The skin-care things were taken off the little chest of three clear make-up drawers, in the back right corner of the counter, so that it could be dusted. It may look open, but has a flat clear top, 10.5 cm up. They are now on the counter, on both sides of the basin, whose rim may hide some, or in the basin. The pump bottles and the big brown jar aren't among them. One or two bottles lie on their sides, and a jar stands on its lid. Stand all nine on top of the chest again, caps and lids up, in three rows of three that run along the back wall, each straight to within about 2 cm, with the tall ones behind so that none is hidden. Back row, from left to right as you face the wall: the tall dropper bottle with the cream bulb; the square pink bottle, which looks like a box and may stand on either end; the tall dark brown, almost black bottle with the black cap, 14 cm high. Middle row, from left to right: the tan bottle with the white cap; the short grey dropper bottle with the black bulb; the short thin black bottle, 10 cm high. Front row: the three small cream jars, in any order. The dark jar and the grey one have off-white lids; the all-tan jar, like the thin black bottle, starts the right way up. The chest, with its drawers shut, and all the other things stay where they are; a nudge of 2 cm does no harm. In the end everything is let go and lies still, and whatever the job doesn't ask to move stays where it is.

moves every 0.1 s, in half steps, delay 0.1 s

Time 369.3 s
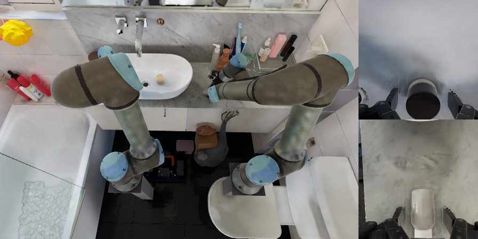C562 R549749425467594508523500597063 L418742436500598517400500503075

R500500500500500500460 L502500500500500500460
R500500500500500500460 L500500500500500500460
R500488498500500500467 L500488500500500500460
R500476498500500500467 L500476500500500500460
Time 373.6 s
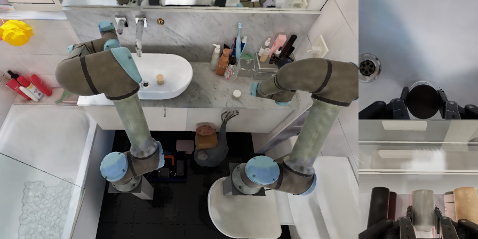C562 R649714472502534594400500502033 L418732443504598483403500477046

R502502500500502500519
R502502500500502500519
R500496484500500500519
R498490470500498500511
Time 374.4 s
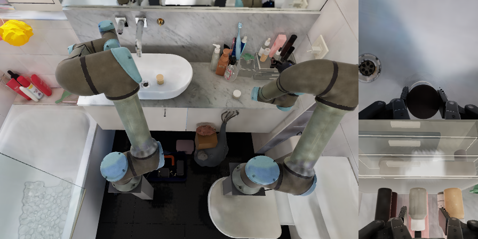C562 R646712458500537593400501499052 L418732443504598483403500477046

R405532389483474496524
R399536394481472496510
R396544401481470496500
R396544403481470494500
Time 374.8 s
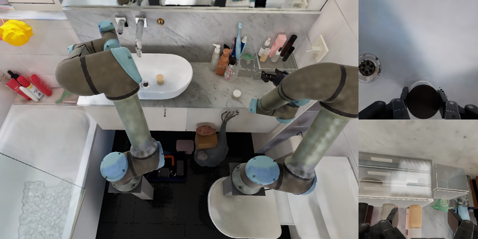C562 R628719438485548587402502482076 L418732443504598483403500477046

R396546403481470494500
R396546401479470495500
R399546404479470497500
R401544408481470496500
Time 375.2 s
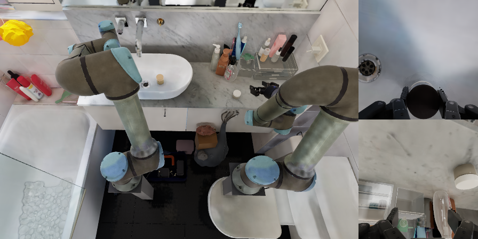C562 R609727420471559575407501463076 L418732443504598483403500477046

R424532429487478496500
R445524449492484497500
R475510477496494499500
R491504491
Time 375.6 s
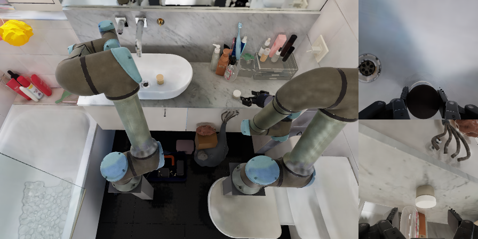C562 R598732409463564567412500452076 L418732443504598483403500477046

hold
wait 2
R492516513
R483530524
R472548544
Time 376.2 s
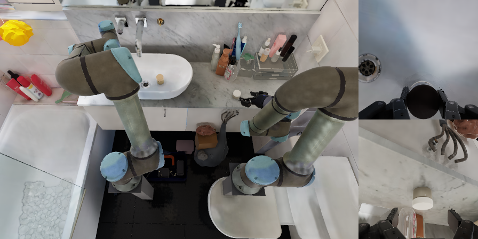C562 R596735411464564567412500453076 L418732443504598483403500477046

R469554553
R472550548
R479538537
R487522522
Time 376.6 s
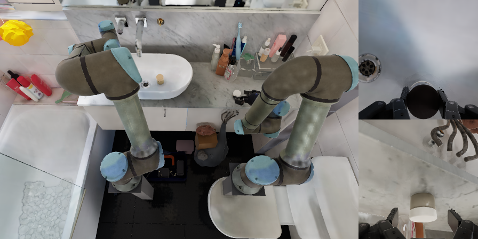C562 R592743419464564567412500453076 L418732443504598483403500477046

R490516517
R495508509500500500460
R497506504500500500460
R498502500500500500460
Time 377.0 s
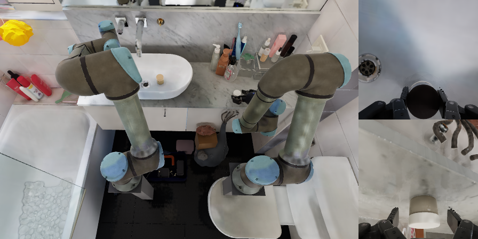C562 R590745421464564567412500453058 L418732443504598483403500477046

R498502500500500500460
R500488500500500500460
R500476500500500500460
R500454500500500500460
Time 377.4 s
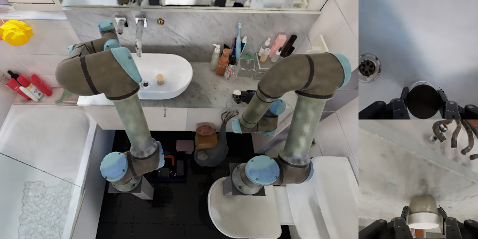C562 R590743421464564567412500453046 L418732443504598483403500477046

R500444500
R500458500
R500482500
hold
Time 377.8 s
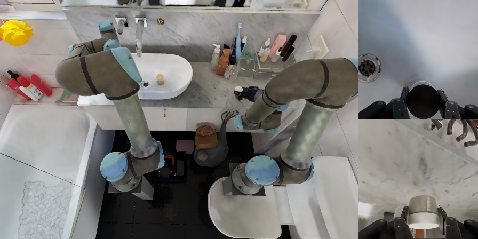C562 R590736422464564567412500453046 L418732443504598483403500477046

hold
R522492511500508500490 L518496485503504496490
R543484521500516500490 L535490471507508493490
R586466543502534500490 L571478444514518486490
R612456554502544500490 L593472427520524481490
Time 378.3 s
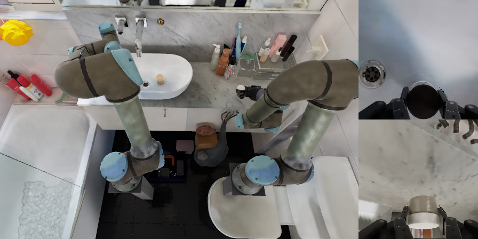C562 R597734425470564570408500461046 L424730439507599487402505482046

R636446567502554500490 L619464426523530477490
R640446566502554500490 L627462439523530477490
R642444568502556500490 L638460464521532477490
R644446566502556500490 L644460477521532477490
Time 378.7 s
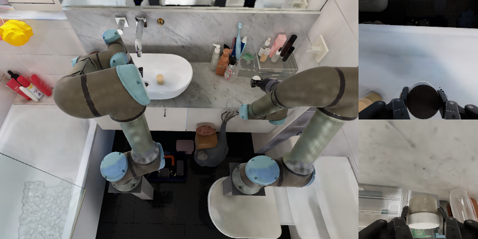C562 R623725437496564577400500495046 L447723427521598499402521503046

R642444566502558500490 L649460495521532477490
R642446564502558500490 L651460500521532477490
R640448564502556500490 L652460506521532477490
R642452566502554500490 L652458506519532477490
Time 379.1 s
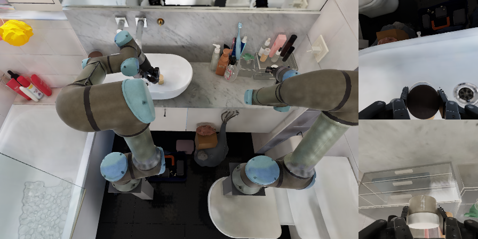C562 R649715449524563574405500531046 L474716426535593506409533526046

R618472557500544500490 L652458506519532477490
R595488548500534500490 L650458506521532477490
R552520529500518500490 L650460506521532477490
R529538522500508500490 L650460506521532477490
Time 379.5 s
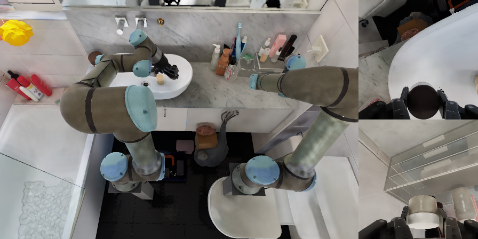C562 R667712458541563566415500552046 L502708427550586509422540549046

R507544509 L652462508519532477490
R503532506 L652464508519532475490
R500516500 L653466514519534473490
R500506500 L651468516518536471490
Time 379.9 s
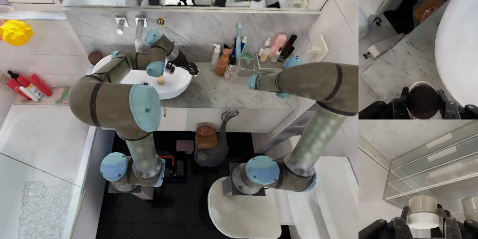C562 R668718460541563566415500553046 L530701429565576508441543568046

L648474521516536472490
L640478520516534470490
L607486516511526476490
L576490512508520483490
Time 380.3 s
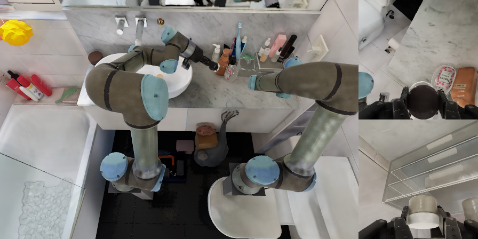C562 R668718460541563566415500553046 L555696433578562500466544583046

L535496507503510492490
L516500502
hold
hold
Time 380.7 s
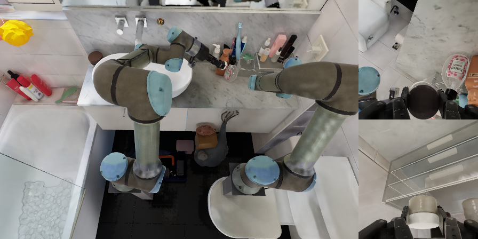C562 R668719459541563566415500553046 L560695433581559497471544585046

hold
hold
R500500500502500500517
R500500500502500500517
R492490487500500500517
